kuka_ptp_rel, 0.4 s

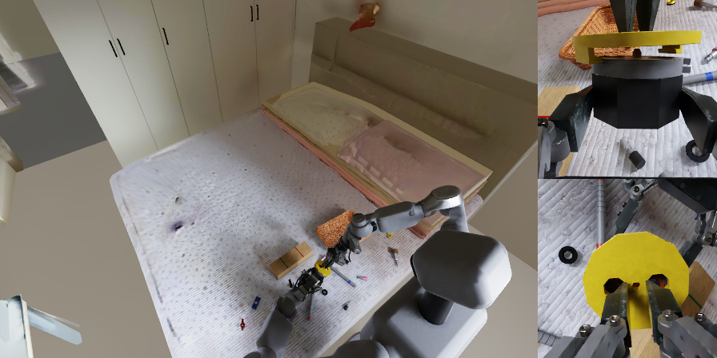R joints 22 32 -80 110 0 4 -38, 400 -71 198, 9 51 -85, 60 66 46, 17. L joints 10 -42 67 -94 -33 -18 13, 403 -40 161, 22 -90 -36, -96 -14 -24, 64. Camera 41 520 1495, 56 -40 -73, -58 -81 0

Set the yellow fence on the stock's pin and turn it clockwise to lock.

R: PTP_REL {A1 -1.75, A2 -2.22, A3 -0.32, A4 0.90, A5 -2.25, A6 0.80, A7 5.05}
R: GRIP(0.0)
L: GRIP(44.5)
